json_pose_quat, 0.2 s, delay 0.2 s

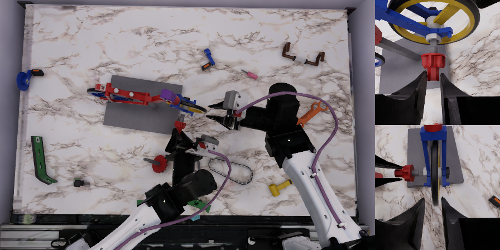R 397 -73 159, 23 93 -30, 97 -24 2, 25. L 340 16 115, 93 -5 -36, -22 -86 -45, 16. Camera 301 0 853, 8 -1 -100, 0 -100 1
{"right": {"position": [0.397, -0.073, 0.159], "rotation": [0.360, -0.630, -0.501, -0.472], "gripper": 0.025}, "left": {"position": [0.340, 0.016, 0.115], "rotation": [0.129, -0.793, 0.228, -0.550], "gripper": 0.016}}

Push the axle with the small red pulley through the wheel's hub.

{"left": {"position": [0.352, 0.014, 0.114], "rotation": [0.157, -0.788, 0.225, -0.551], "gripper": 0.000}}
